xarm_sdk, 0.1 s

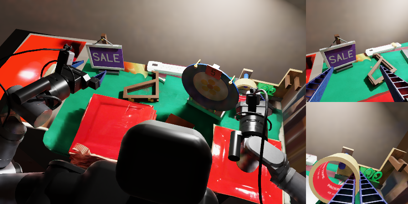R 537 -294 132, 100 -4 -6, -2 -94 33, 10. L 437 313 215, 92 -27 -28, -28 -96 2, 103. Camera -76 -40 843, 55 13 -83, 24 -97 0
right.set_servo_cartesian([536.6, -293.8, 131.7, 100.0, -70.3, 78.2])
right.set_gripper_position(79)
left.set_servo_cartesian([437.4, 312.7, 214.8, 176.9, -73.6, -13.0])
left.set_gripper_position(850)

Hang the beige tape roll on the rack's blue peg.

right.set_servo_cartesian([557.4, -296.2, 131.8, 99.4, -70.6, 78.4])
right.set_gripper_position(0)
